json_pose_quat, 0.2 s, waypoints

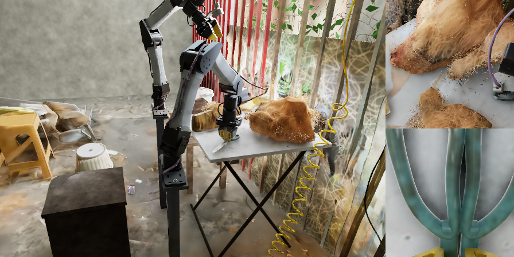R 263 -104 679, -3 -2 -100, 77 -64 -2, 11. L 260 118 1081, 67 -36 -65, -50 -87 -3, 93. Camera -82 -1117 1191, 17 90 -40, 98 -18 1
{"right": {"position": [0.263, -0.104, 0.679], "rotation": [0.000, 0.906, 0.423, -0.019], "gripper": 0.011}, "left": {"position": [0.260, 0.118, 1.081], "rotation": [0.092, 0.876, -0.241, 0.408], "gripper": 0.093}}

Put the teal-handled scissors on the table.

{"right": {"position": [0.269, -0.101, 0.670], "rotation": [0.004, 0.907, 0.422, -0.005], "gripper": 0.000}, "left": {"position": [0.260, 0.118, 1.080], "gripper": 0.094}}
